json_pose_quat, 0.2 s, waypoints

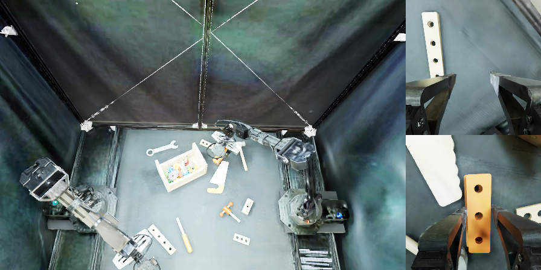R 276 -108 27, -26 20 -95, 60 80 1, 30. L -173 229 107, -7 -11 -99, -72 70 -3, 42. Camera -225 26 1227, 45 -3 -89, 1 -100 4
{"right": {"position": [0.276, -0.108, 0.027], "rotation": [0.156, -0.309, -0.937, -0.055], "gripper": 0.030}, "left": {"position": [-0.173, 0.229, 0.107], "rotation": [0.056, 0.387, -0.919, 0.038], "gripper": 0.042}}

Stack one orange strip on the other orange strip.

{"right": {"position": [0.275, -0.111, 0.025], "rotation": [0.159, -0.311, -0.935, -0.053], "gripper": 0.000}, "left": {"position": [-0.173, 0.229, 0.106], "rotation": [0.056, 0.387, -0.920, 0.038]}}
